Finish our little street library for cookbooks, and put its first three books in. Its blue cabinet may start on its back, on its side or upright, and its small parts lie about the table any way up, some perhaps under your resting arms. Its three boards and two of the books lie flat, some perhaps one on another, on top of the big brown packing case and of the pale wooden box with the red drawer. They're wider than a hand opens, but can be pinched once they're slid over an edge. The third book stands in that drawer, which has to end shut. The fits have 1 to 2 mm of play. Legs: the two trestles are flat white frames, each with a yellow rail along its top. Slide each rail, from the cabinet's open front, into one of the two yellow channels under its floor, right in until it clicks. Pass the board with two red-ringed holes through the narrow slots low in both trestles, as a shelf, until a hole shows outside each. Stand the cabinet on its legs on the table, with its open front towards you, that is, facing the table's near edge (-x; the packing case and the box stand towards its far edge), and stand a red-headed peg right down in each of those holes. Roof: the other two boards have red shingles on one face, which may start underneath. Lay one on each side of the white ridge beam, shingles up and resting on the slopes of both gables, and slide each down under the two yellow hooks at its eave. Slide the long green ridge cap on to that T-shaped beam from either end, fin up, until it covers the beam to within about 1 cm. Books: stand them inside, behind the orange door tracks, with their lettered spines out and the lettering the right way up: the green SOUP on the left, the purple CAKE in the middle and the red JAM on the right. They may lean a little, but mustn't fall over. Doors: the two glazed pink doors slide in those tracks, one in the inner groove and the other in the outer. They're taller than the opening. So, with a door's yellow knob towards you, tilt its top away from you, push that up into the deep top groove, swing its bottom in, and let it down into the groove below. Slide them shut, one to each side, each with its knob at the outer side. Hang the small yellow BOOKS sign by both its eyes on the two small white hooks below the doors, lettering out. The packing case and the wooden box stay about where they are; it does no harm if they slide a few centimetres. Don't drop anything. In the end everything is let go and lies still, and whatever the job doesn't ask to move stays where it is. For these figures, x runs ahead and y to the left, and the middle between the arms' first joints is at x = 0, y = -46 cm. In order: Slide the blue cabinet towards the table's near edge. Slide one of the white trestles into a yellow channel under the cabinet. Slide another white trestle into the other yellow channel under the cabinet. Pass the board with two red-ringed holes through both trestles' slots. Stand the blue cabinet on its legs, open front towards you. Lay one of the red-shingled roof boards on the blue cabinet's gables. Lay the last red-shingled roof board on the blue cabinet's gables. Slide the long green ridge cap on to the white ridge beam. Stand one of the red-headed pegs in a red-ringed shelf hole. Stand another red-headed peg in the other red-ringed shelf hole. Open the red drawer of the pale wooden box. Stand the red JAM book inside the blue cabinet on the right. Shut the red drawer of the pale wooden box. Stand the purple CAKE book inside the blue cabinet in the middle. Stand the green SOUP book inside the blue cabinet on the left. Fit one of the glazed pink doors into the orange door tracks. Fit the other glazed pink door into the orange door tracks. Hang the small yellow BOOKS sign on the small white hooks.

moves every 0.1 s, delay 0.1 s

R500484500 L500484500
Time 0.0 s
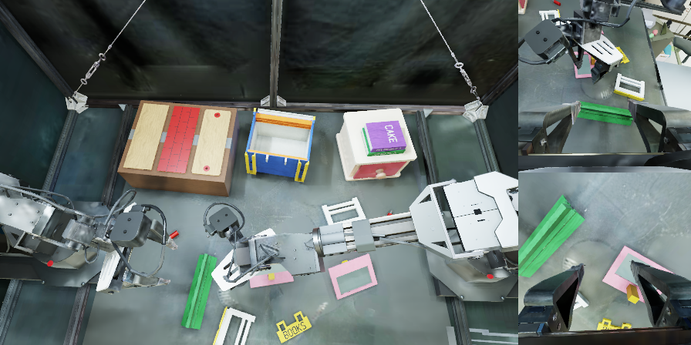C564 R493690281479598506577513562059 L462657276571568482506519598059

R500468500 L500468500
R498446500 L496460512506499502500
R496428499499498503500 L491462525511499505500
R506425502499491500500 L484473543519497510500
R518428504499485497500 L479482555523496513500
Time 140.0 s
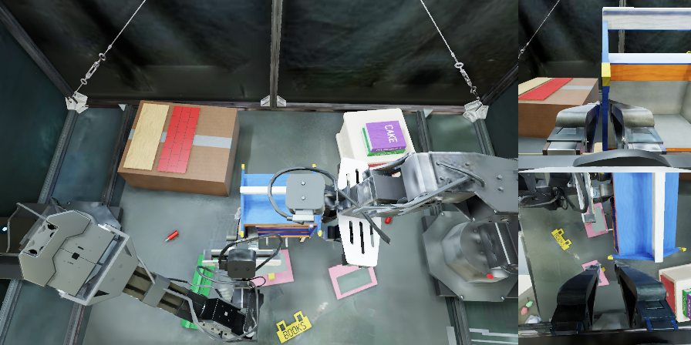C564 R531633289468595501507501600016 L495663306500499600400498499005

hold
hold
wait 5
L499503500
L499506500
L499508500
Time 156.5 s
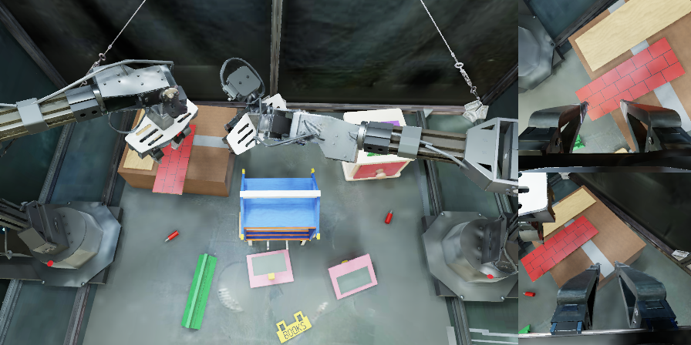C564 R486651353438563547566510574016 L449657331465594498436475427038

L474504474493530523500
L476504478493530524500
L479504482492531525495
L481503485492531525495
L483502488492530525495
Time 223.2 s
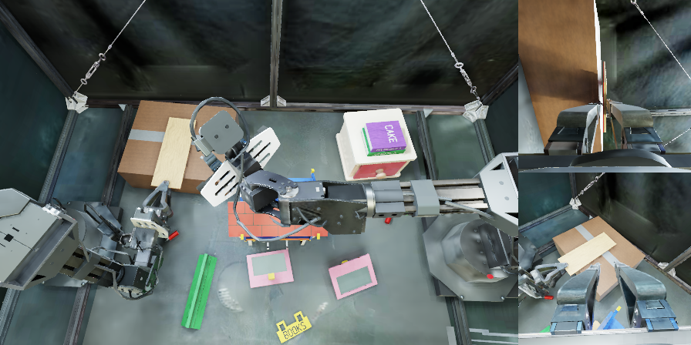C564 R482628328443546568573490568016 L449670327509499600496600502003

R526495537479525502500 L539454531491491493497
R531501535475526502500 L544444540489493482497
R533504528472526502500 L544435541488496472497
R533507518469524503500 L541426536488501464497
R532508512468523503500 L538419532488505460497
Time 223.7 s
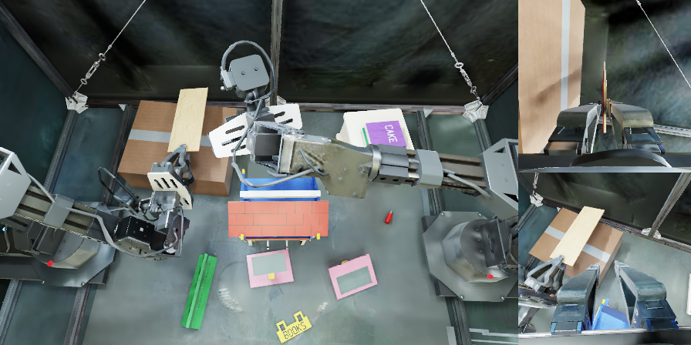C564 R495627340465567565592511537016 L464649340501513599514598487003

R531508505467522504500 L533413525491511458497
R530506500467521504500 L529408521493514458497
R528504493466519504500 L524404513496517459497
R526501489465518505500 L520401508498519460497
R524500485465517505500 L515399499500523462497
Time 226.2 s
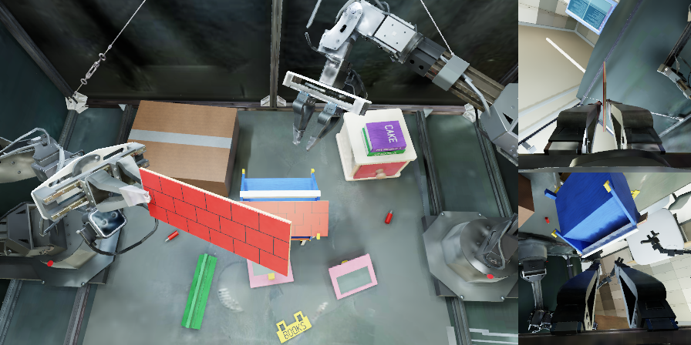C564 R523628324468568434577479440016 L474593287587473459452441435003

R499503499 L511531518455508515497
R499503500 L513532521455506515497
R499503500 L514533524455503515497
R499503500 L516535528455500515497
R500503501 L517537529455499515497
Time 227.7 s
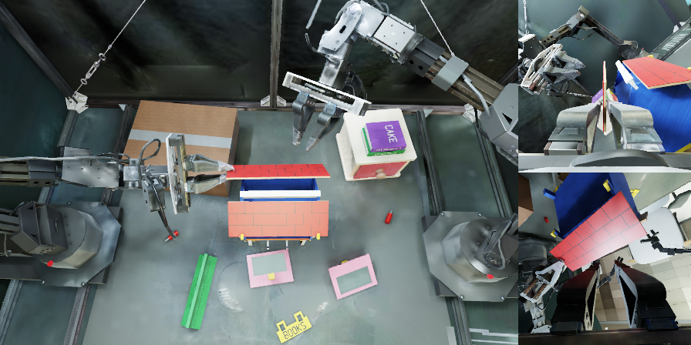C564 R523628324468568434577478440016 L492641318600503503500430571003

R500502501 L504496496497501498497
R500502501 L504494496498501498497
R500502501 L504493497498501497497
L503493498498501497497
L503492498499501497497
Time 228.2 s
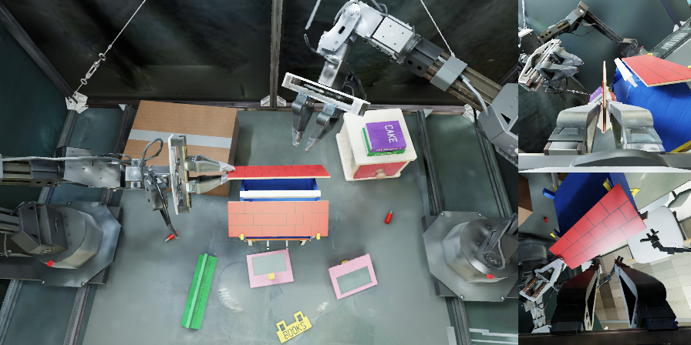C564 R523628324468567433577477440016 L492642318600504503500431572004

L503493498499501497497
L503493498499501497497
L503493498499501497497
L504492498498501497497
L503492498498501497497
L504492498499501497497
L503492498499501497497
L503492498499501497497
L504492498499501497497
L503492498499501497497
L503492498499501497497
L503492498499501497497
L503492498499501497497
L504492498499501497497
L503493499499501497497
L503494499
L503494500
L503496500
L503496500
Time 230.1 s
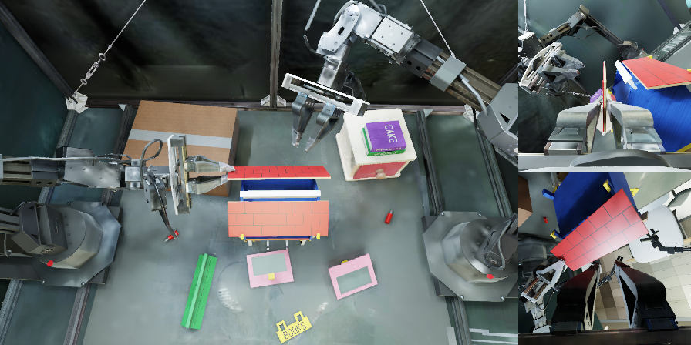C564 R523628324468567433577477440016 L492641317600503503500431573004

L503495500
L502495500
L502495500
L502495500
L502495500
L502495500
L502495500
L502496500
L502497500
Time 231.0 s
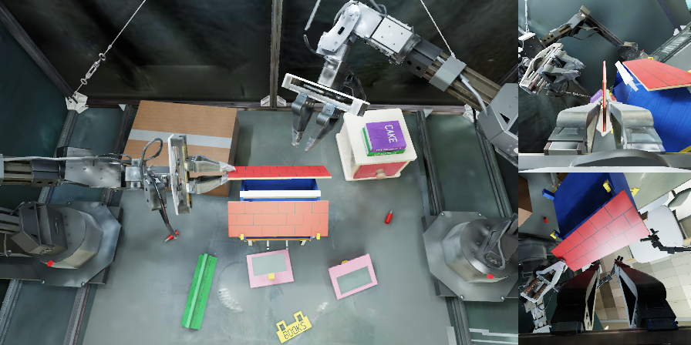C564 R523628324468567433577477440016 L492640317600502502500432573004

L501498500
hold
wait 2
L500505498
L499509497499501500497
L498509496
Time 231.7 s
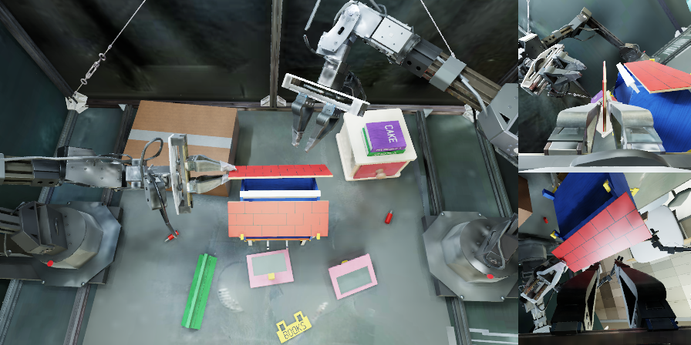C564 R523628324468567433577477440016 L493640317600501502499432574004

L497511496
L496513496
L496513496
L496512496
L497511496
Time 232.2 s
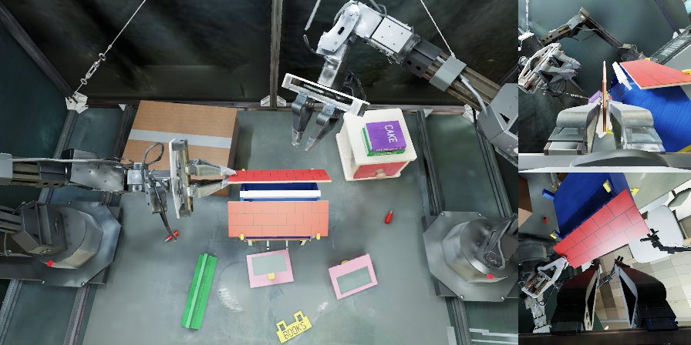C564 R523628324468567433577477440016 L492643316600500501499433574004

L497512497502501502497
L498511498
L497508499
L497506499
L497506500
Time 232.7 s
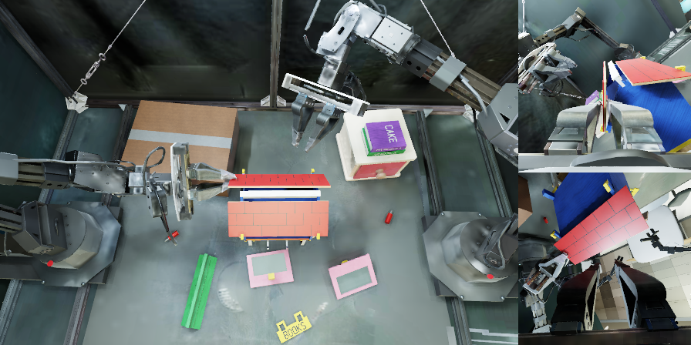C564 R523628324468567433577477440016 L492645315600501500500432573004

L497506500
L497506500
L497506500
L497506500
L498503501
L498503501
L498503500
L498503500
L498503500
L498503501
L498503501
L498503500
L498503501
L498503501
L498503500
L498503500
L498503500
L498503500
L498503501
L498503500
L498502500
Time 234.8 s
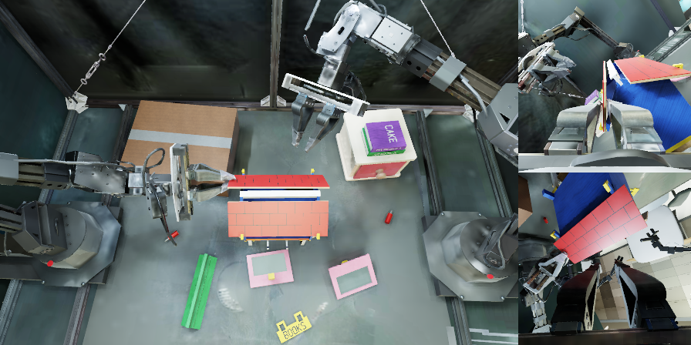C564 R523628324468567433577477440016 L492646315600501500501431573004

L499503500
L499504503502500500497
L499505505503500500497
L499505504
L499503503502499500497
L500502502
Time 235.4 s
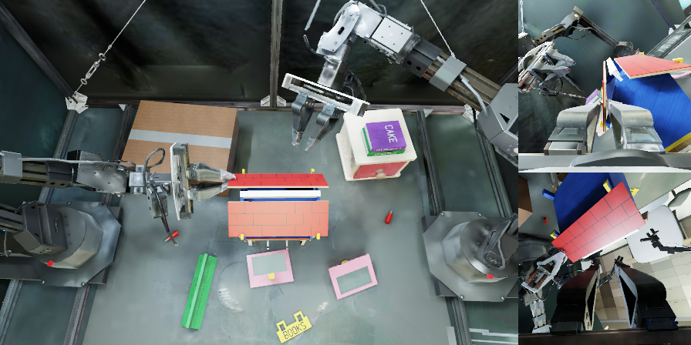C564 R523628324468567433577477440016 L492647316600501500501430571004

L499501501
L500502502502500500497
L500504503503500500497
L499504503
L499502503
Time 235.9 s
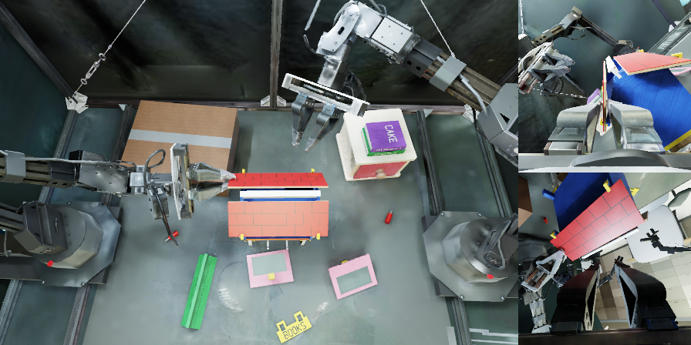C564 R523628324468567433577477440016 L492647316600501500500428569004

L499502501504500501497
L500502502506500501497
L500503501508500501497
L499504501508499500497
L499504501508499500497
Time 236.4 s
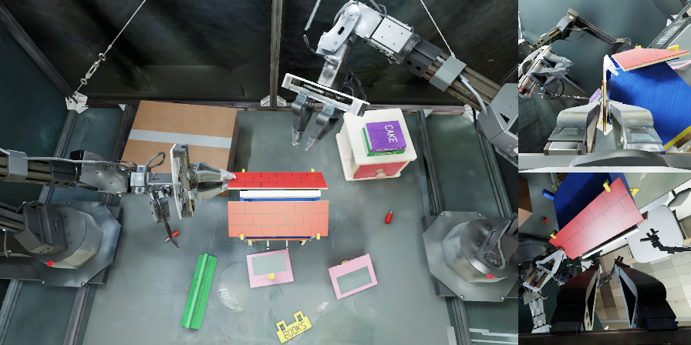C564 R523628324468567433577477440016 L492648316600501500501422563004

L500503500508500500497
L500502501505500500497
hold
hold
hold
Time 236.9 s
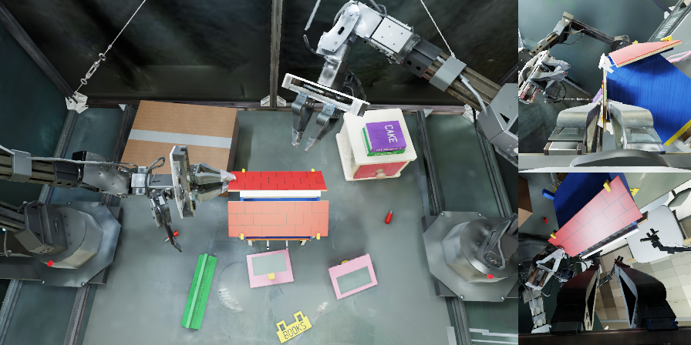C564 R523628324468567433577477440016 L492649316600501500501417556004

hold
L500501500500499500514
L500501500500499500512
L500500500500500500509
hold
hold
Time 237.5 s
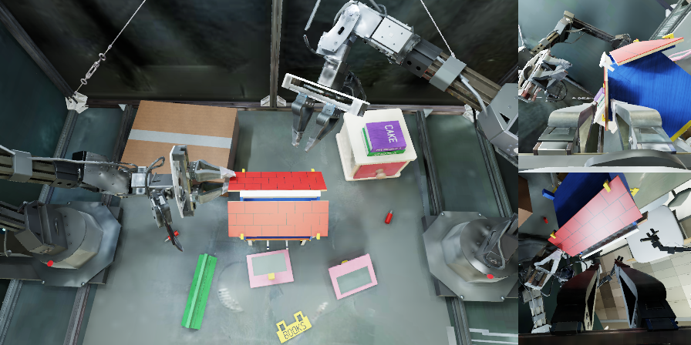C564 R523628324468567433577477440016 L492649317600501501500417555014

hold
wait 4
R511492504501499500500 L486501499
R524484508502497499500 L472500499
R538477500507492497500 L467504489501501503500
R545472490512486496500 L470510479502503506500
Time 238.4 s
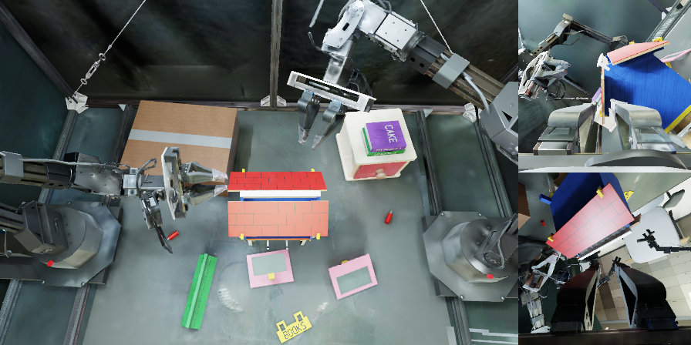C564 R528627325471568432577474442016 L486650316600501500501417556014

R541481470517479493500 L484524469504505514510
R534493456521474490500 L496536465507505522510
R524505447523471490500 L504541469509504527510
R520513447524470490500 L506541475510503529505
R516518454525471491500 L507534480510502529507
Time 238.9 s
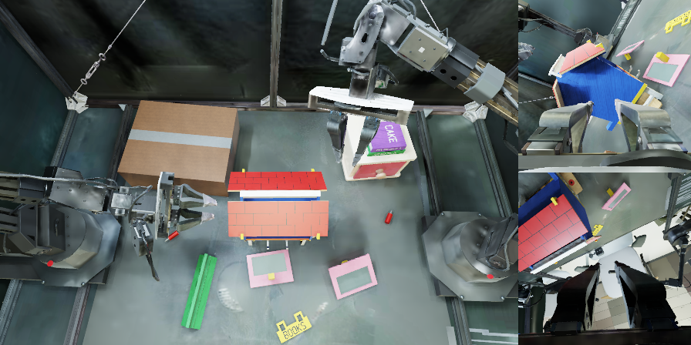C564 R543624309506587451591475466016 L481665303594534496532417545028

R514519459527471493500 L506530479509503530505
R509520465527472497500 L501525475508505530507
R506520469527471499500 L497522472506507531505
R501519474527471501500 L490518465505510531507
R498517477527471503500 L486515461504512532505
